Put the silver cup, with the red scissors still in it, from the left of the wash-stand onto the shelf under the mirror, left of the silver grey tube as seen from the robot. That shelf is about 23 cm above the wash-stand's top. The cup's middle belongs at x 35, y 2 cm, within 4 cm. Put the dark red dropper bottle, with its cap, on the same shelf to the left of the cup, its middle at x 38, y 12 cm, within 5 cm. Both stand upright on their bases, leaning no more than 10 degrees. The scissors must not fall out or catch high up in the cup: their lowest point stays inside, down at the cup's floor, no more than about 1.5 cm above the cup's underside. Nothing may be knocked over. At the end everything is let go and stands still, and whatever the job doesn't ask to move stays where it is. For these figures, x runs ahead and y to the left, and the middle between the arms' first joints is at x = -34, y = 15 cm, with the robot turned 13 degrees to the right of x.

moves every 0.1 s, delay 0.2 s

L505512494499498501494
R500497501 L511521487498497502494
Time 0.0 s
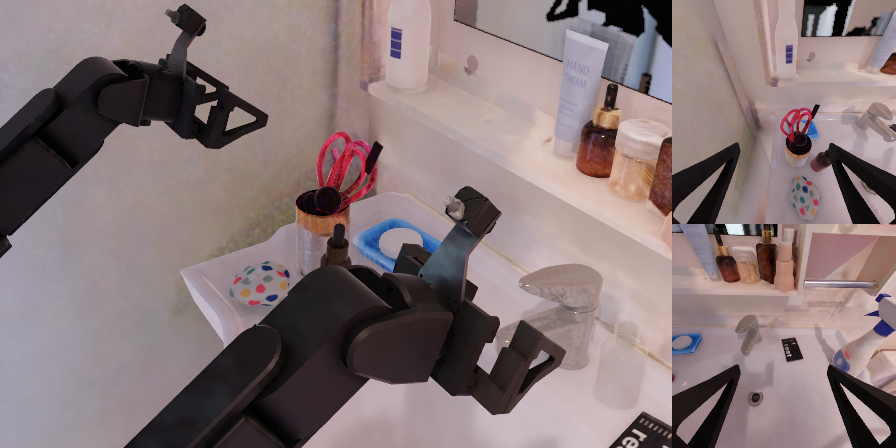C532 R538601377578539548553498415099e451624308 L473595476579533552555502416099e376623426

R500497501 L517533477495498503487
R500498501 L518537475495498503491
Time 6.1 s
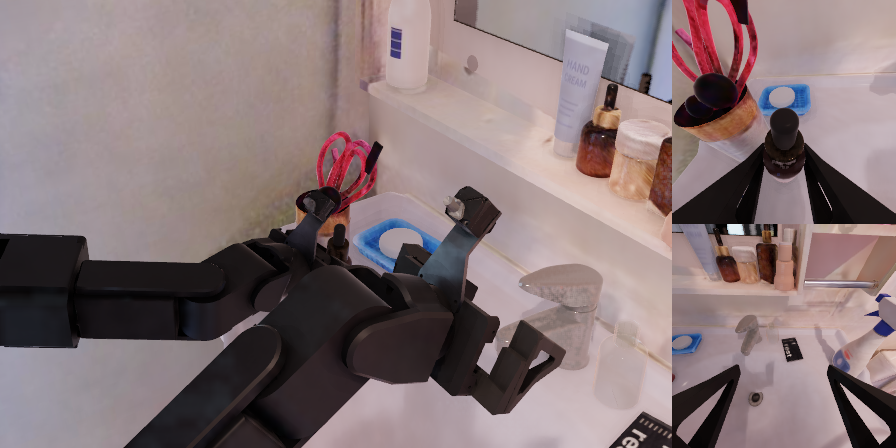C532 R538601377578539548553498415099e451624308 L502645462559538571571517432041e400622426

hold
L498489499
L497477498
L497456496500502498490
L499439492499504495490
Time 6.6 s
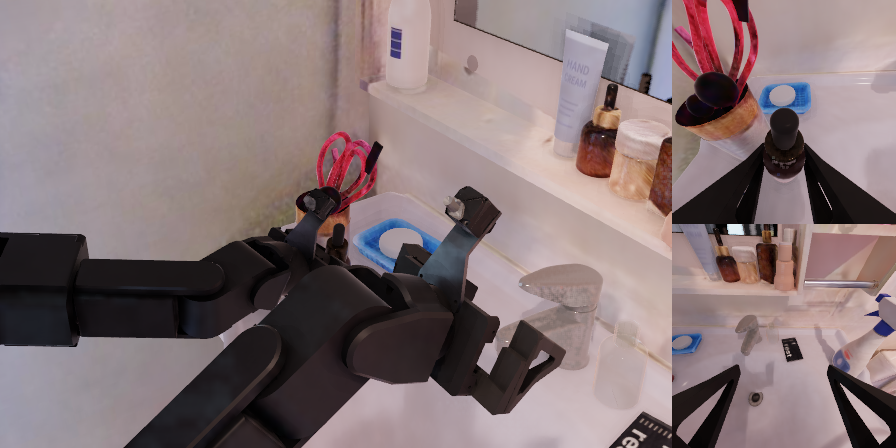C532 R538601377578539548553498415099e451624308 L501644462558541571571518432041e400622427

L502428492498506493490
L503426494497507493490
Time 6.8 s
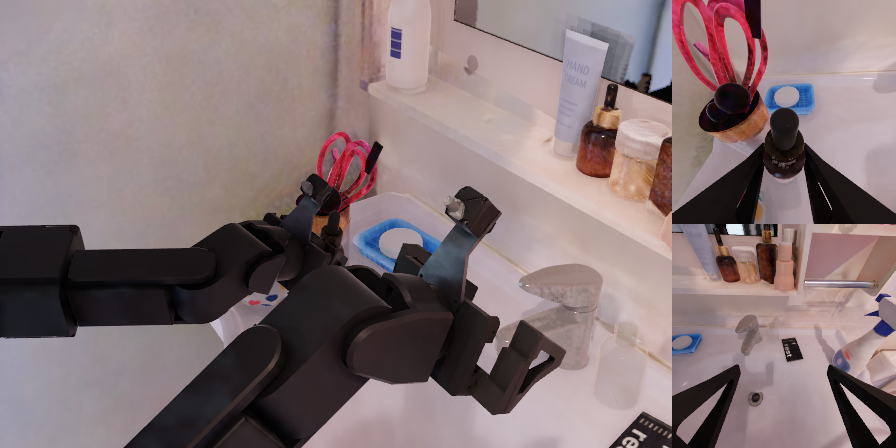C532 R538601377578539548553498415099e451624308 L500638462557543570570518431041e399622429

L508422502498507492490
L514418509499506491490
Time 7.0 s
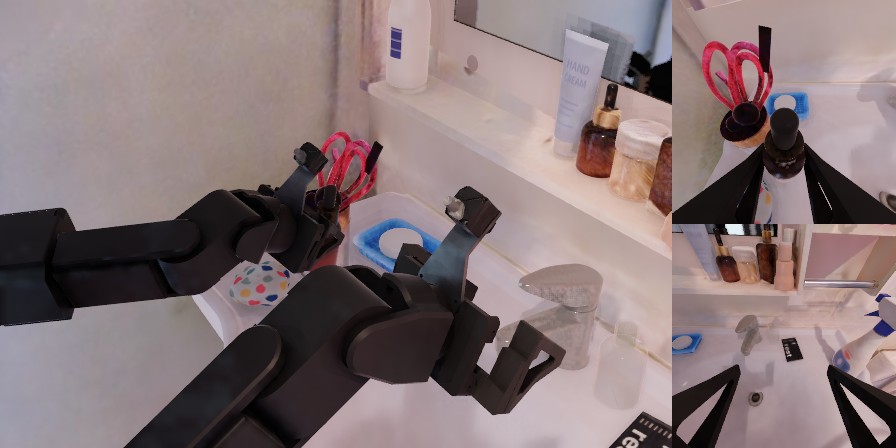C532 R538601377578539548553498415099e451624308 L499629460560546565568515428041e397621433

L518421515498506491490
L518427520497506492490
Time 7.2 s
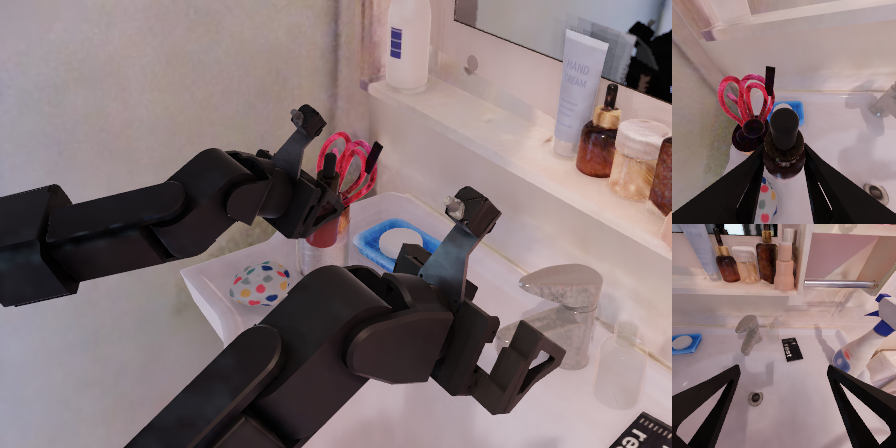C532 R538601377578539548553498415099e451624308 L500617460563547561564512424041e399619438

L519432527498504493490
L521434528499504494490
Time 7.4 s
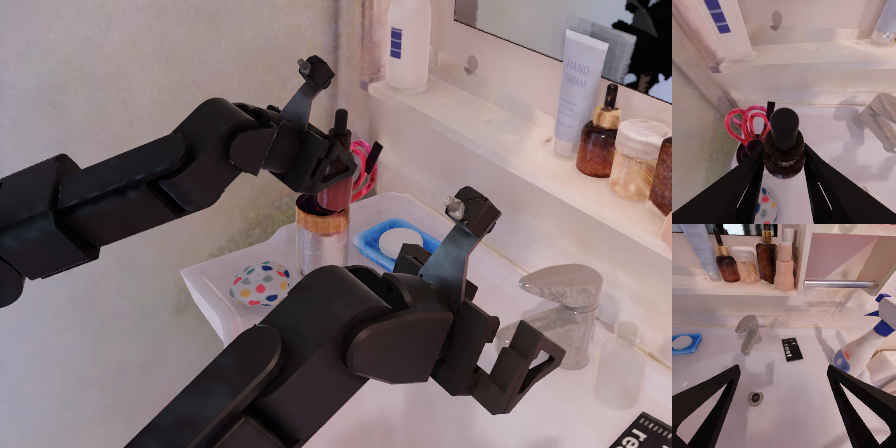C532 R538601377578539548553498415099e451624308 L504605463568548556560508421041e404615443

L521442525499504495490
L518450525499503495490
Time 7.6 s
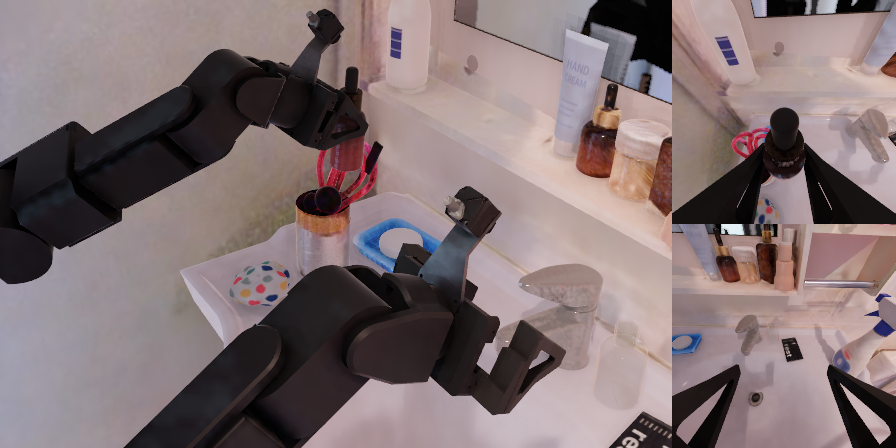C532 R538601377578539548553498415099e451624308 L508594467571548552557504418041e409611450

L510473516
L503488508
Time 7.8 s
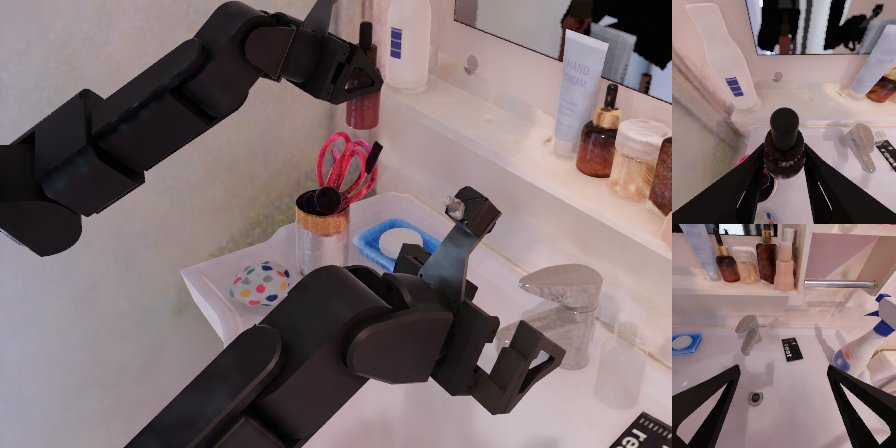C532 R538601377578539548553498415099e451624308 L512583472574546549554501416041e414606455

L501498500
hold
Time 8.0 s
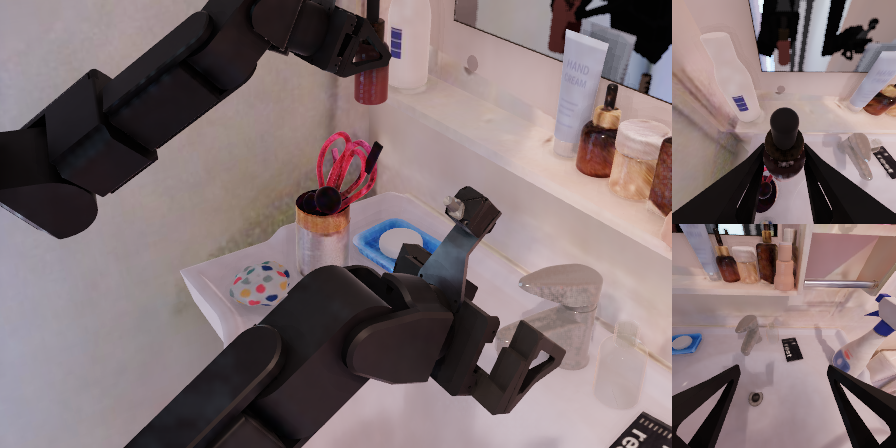C532 R538601377578539548553498415099e451624308 L513579475575545548554500416041e416603457

L501498499
L501498499
L501498499
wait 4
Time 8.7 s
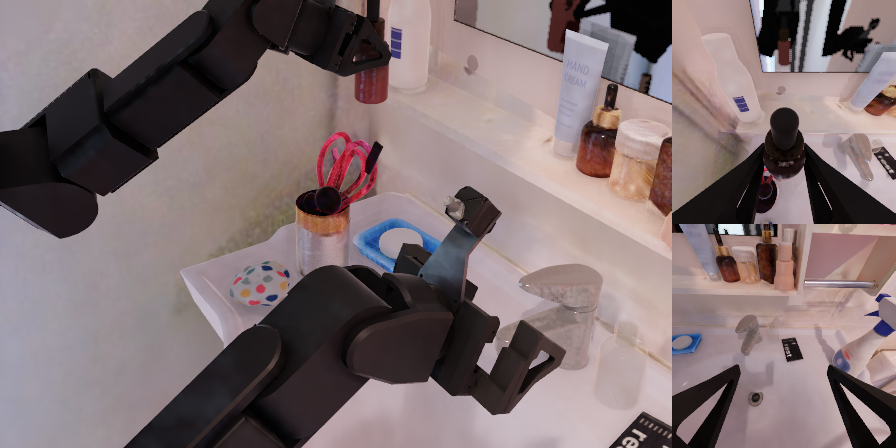C532 R538601377578539548553498415099e451624308 L513578475575545548554500416041e416603457

hold
L510500506
L519501513
L528502519
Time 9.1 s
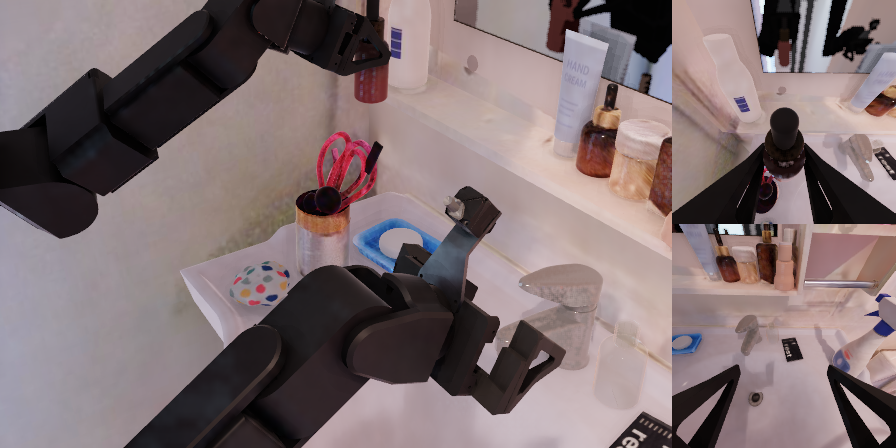C532 R538601377578539548553498415099e451624308 L514578476575544549554500416041e416603457

L533498520
L526498512
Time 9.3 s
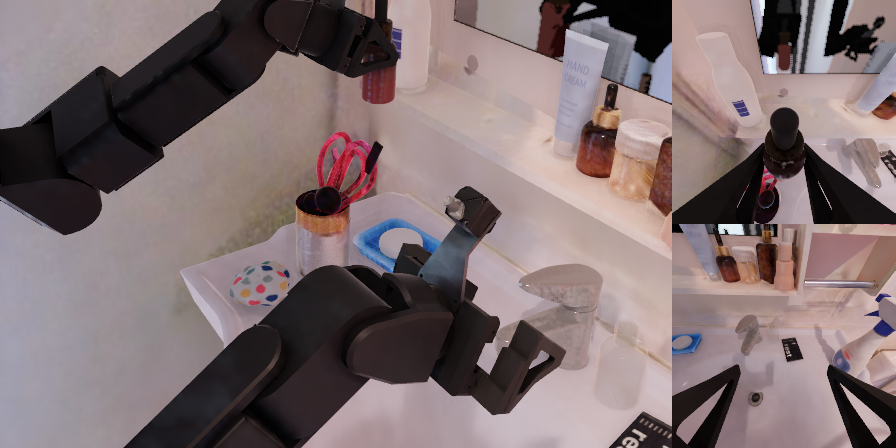C532 R538601377578539548553498415099e451624308 L517580479575544549555501416041e418602458

L526500513
L528501513
